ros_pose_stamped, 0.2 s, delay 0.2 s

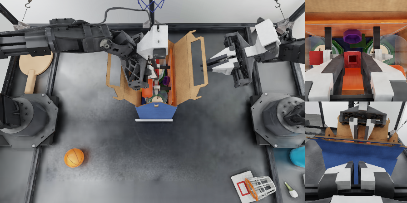R 120 -149 217, -11 96 -24, 99 13 4, 6. L 117 -5 180, 1 -52 -85, -100 -1 -1, 20. Camera -127 0 688, 29 1 -96, 0 -100 -1
right_pose: {position: {x: 0.1199, y: -0.1487, z: 0.2165}, orientation: {x: -0.512, y: -0.599, z: -0.418, w: 0.452}}
right_gripper: {position: 0.0062}
left_pose: {position: {x: 0.1172, y: -0.0053, z: 0.1795}, orientation: {x: 0.682, y: -0.680, z: 0.195, w: 0.189}}
left_gripper: {position: 0.0197}

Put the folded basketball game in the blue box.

right_pose: {position: {x: 0.1200, y: -0.1486, z: 0.2167}, orientation: {x: -0.513, y: -0.598, z: -0.418, w: 0.452}}
right_gripper: {position: 0.0068}
left_pose: {position: {x: 0.1173, y: -0.0055, z: 0.1688}, orientation: {x: 0.687, y: -0.679, z: 0.183, w: 0.182}}
left_gripper: {position: 0.0000}
